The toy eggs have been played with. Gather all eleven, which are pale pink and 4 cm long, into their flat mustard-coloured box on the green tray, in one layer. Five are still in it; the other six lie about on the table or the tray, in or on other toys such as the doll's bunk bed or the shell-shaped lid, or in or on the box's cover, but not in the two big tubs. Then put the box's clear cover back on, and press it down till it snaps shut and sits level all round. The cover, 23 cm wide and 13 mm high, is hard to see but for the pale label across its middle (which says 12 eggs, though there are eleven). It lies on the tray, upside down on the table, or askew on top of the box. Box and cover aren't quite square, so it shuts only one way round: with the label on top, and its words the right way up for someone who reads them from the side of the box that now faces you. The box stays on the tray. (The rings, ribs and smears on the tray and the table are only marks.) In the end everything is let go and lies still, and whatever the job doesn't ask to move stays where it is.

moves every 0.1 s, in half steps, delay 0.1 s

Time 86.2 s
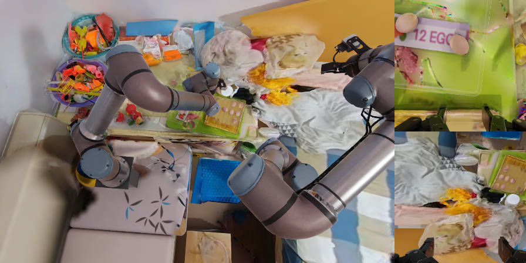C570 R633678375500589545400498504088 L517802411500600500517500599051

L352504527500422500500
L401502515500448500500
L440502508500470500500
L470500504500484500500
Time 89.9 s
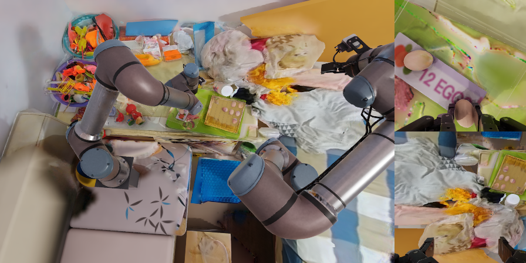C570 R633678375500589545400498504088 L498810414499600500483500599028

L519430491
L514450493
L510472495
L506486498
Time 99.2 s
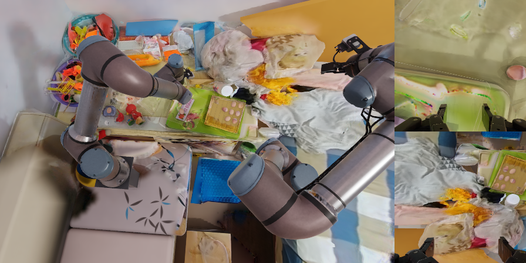C570 R633678375500589545400498504088 L471809428500600500513500599051

L293524523500526500500
L292522511500526500500
L280522502500528500500
L279522492500528500500
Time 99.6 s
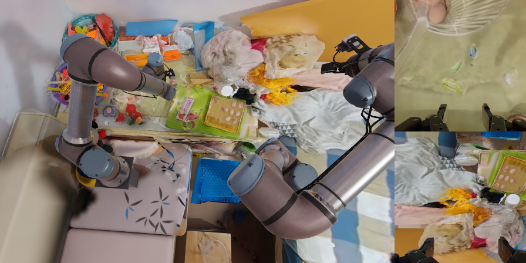C570 R633678375500589545400498504088 L446812431500600500524500597051

L290520483500528500500
L312516475500524500500
L340514473500522500500
L372510475500518500500
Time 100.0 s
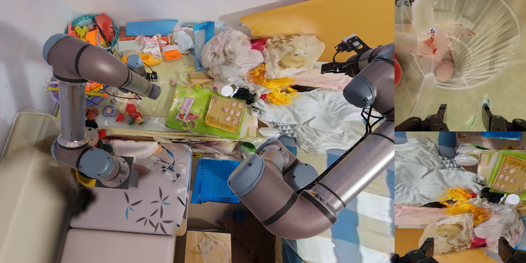C570 R633678375500589545400498504088 L421815429500600500534500594051

L408506478500512500500
L441504486500508500500
L467502492
L484500495
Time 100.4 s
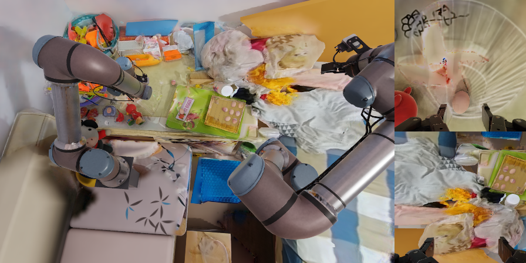C570 R633678375500589545400498504088 L410815427500600500539500592051

L492500499
L496500498
hold
hold
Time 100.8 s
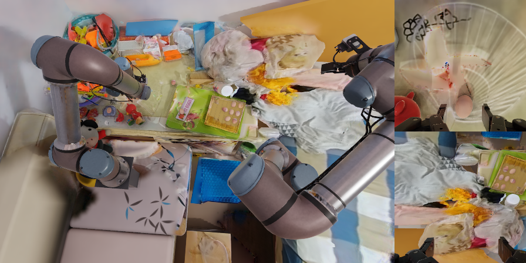C570 R633678375500589545400498504088 L409815426500600500540500592051

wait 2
L502516502
L506548502
L506564500
L506558500
L506542500
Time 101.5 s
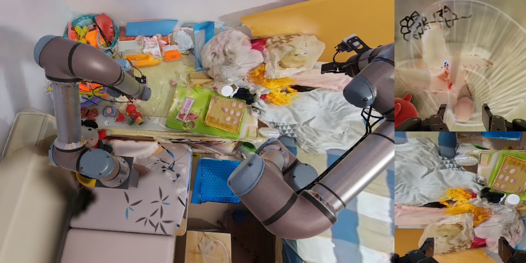C570 R633678375500589545400498504088 L409820426500600500540500592051

L504526500
L502514500
L502508500
L502506500
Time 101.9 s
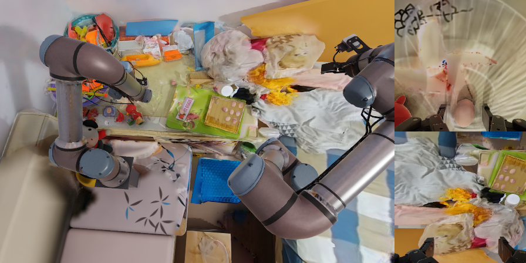C570 R633678375500589545400498504088 L410823426500600500540500592051

hold
hold
hold
hold
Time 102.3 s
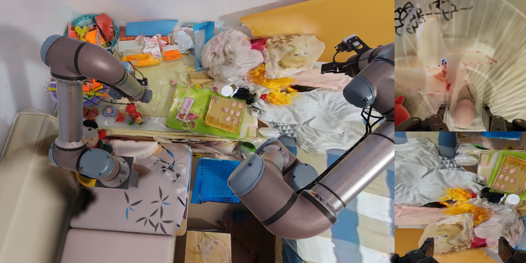C570 R633678375500589545400498504088 L410824426500600500540500592051

hold
L500498500500500500460
L500498500500500500460
L498496500500500500460
hold
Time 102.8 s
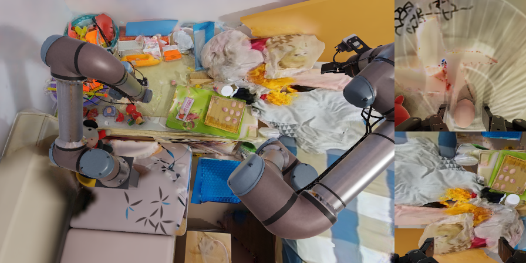C570 R633678375500589545400498504088 L410824426500600500540500592043

L500496500502500500460
L500498500502500500471
L500500500500500500471
L500500500500500500471
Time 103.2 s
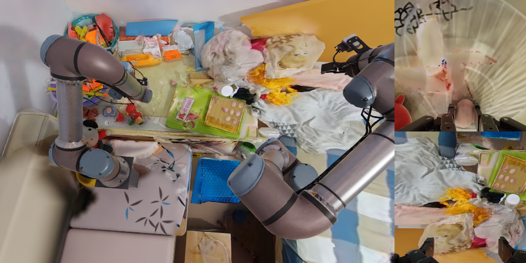C570 R633678375500589545400498504088 L410823426500600500540500592028

hold
L514464497
L537400487
L549368480
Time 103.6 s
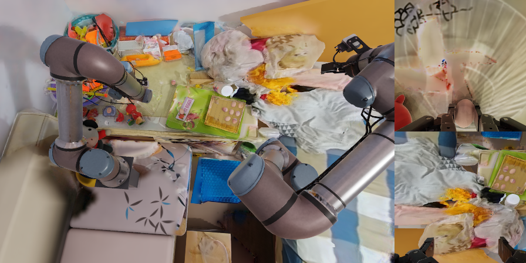C570 R633678375500589545400498504088 L411821426500600500540500592028

L543384481
L531418484
L517454489
L508478493
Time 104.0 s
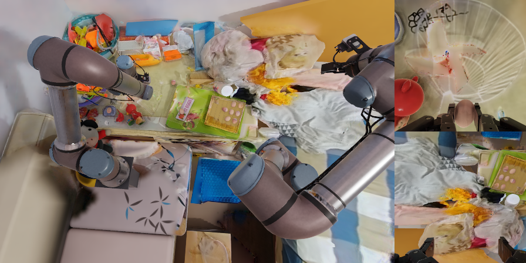C570 R633678375500589545400498504088 L415808424500600500540500592028

L504492498
hold
L498508502
L496510502
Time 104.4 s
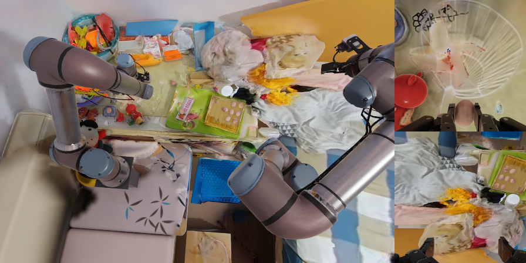C570 R633678375500589545400498504088 L417805424500600500540500592028

L496510502
L496508502
L498506502
hold
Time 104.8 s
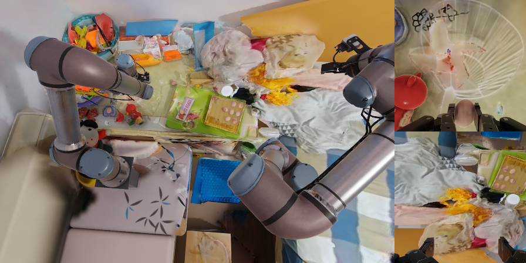C570 R633678375500589545400498504088 L416806424500600500540500592028

hold
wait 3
L516498503500504500490
L563496508500518500490
L635496510500538500490
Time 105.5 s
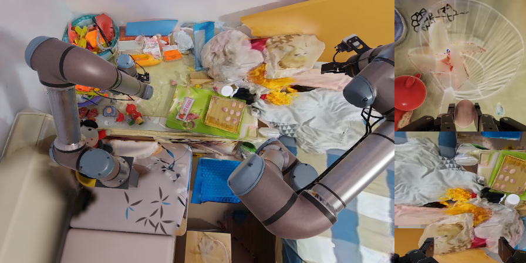C570 R633678375500589545400498504088 L417807424500600500540500592028

L719496506500562500490
L802496488500584500490
L755498484500570500490
L806496454500584500490
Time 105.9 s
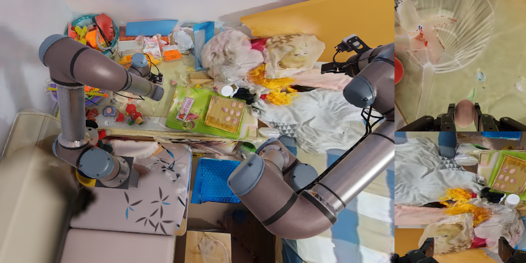C570 R633678375500589545400498504088 L439806425500600500559500581028

L728498458500562500490
L781496422500578500490
L714498433500558500490
L769496391500574500490
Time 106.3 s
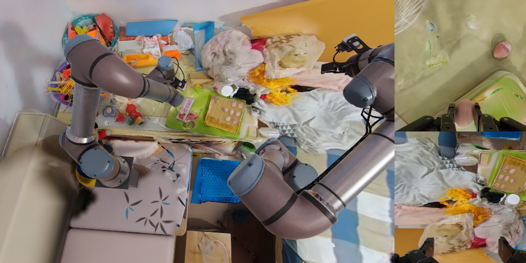C570 R633678375500589545400498504088 L475805419500600500583499556028

L704498409500558502490
L749496366500572502490
L687498390500556502490
L718496352500566500490
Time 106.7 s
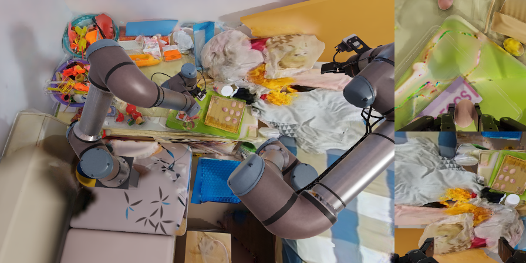C570 R633678375500589545400498504088 L503805407500600500595500532028

L722496330500570500490
L676496357500556500490
L662496354500554500490
L622498383498540500490
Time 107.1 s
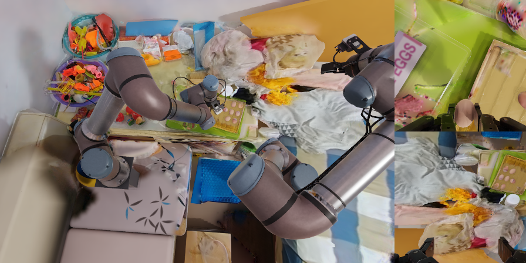C570 R633678375500589545400498504088 L527804389500600501600500507028

L582498416498528500490
L550500446498518502490
L526500470500510502490
L513502483
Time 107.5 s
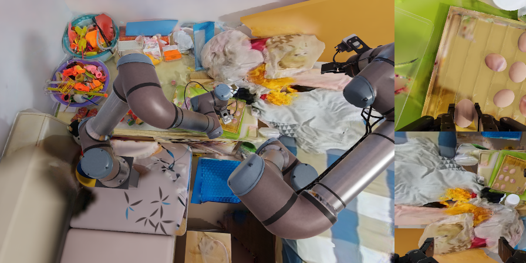C570 R633678375500589545400498504088 L537804380500600500600500495028

L505502492
L502502496
hold
hold
